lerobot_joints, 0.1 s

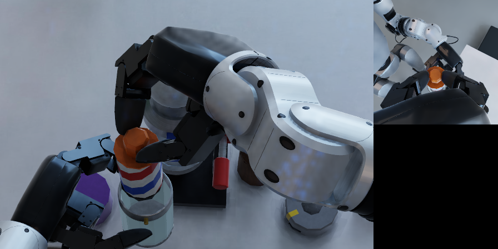R joints -95 -42 57 -12 47 68 9, 278 41 304, -35 52 -78, 85 52 -3, 18, tips -13 63 126, -14 90 123, -50 35 57. L joints -5 6 -4 -30 21 44 -28, 276 48 173, 5 -96 -26, 100 5 -1, 51, tips 9 49 127, 11 110 134, 44 38 56. Camera 4 -1 863, 46 1 -89, 2 -100 0
{"right_j1.pos": -94.6, "right_j2.pos": -41.5, "right_j3.pos": 57.2, "right_j4.pos": -11.6, "right_j5.pos": 47.4, "right_j6.pos": 68.2, "right_j7.pos": 8.9, "right_grip.pos": 19, "right_thumb_x.pos": -13.5, "right_thumb_y.pos": 63.1, "right_thumb_z.pos": 125.6, "right_index_x.pos": -13.6, "right_index_y.pos": 90.1, "right_index_z.pos": 122.9, "right_middle_x.pos": -50.3, "right_middle_y.pos": 35.5, "right_middle_z.pos": 56.8, "left_j1.pos": -5.3, "left_j2.pos": 6.3, "left_j3.pos": -4.3, "left_j4.pos": -29.9, "left_j5.pos": 21.0, "left_j6.pos": 43.9, "left_j7.pos": -28.5, "left_grip.pos": 54, "left_thumb_x.pos": 9.4, "left_thumb_y.pos": 49.4, "left_thumb_z.pos": 127.2, "left_index_x.pos": 10.9, "left_index_y.pos": 110.2, "left_index_z.pos": 134.5, "left_middle_x.pos": 43.9, "left_middle_y.pos": 37.8, "left_middle_z.pos": 56.1}

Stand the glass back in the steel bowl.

{"right_j1.pos": -92.6, "right_j2.pos": -42.0, "right_j3.pos": 57.0, "right_j4.pos": -12.6, "right_j5.pos": 47.3, "right_j6.pos": 67.6, "right_j7.pos": 7.9, "right_grip.pos": 0, "right_thumb_x.pos": -13.5, "right_thumb_y.pos": 63.2, "right_thumb_z.pos": 125.6, "right_index_x.pos": -13.7, "right_index_y.pos": 90.4, "right_index_z.pos": 123.0, "right_middle_x.pos": -50.3, "right_middle_y.pos": 35.5, "right_middle_z.pos": 56.7, "left_j1.pos": -5.2, "left_j2.pos": 6.2, "left_j3.pos": -4.3, "left_j4.pos": -29.9, "left_j5.pos": 21.1, "left_j6.pos": 43.7, "left_j7.pos": -28.4, "left_grip.pos": 7, "left_thumb_x.pos": 9.4, "left_thumb_y.pos": 49.4, "left_thumb_z.pos": 127.2, "left_index_x.pos": 10.9, "left_index_y.pos": 110.2, "left_index_z.pos": 134.5, "left_middle_x.pos": 43.9, "left_middle_y.pos": 37.8, "left_middle_z.pos": 56.1}
